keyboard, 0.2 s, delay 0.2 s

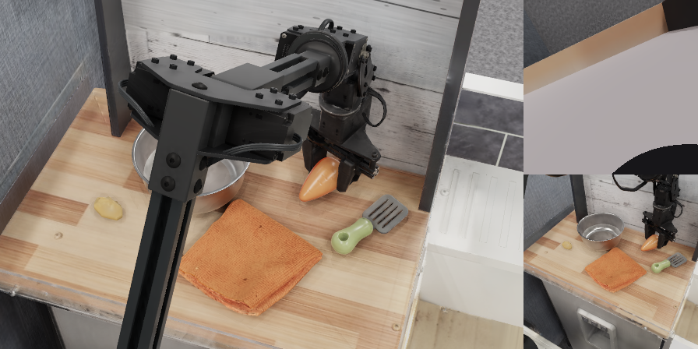R 70 657 575, 0 100 1, 76 0 -65, 30. Camera 684, 0 76 65, 100 0 0

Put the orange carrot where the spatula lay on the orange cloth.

> z16
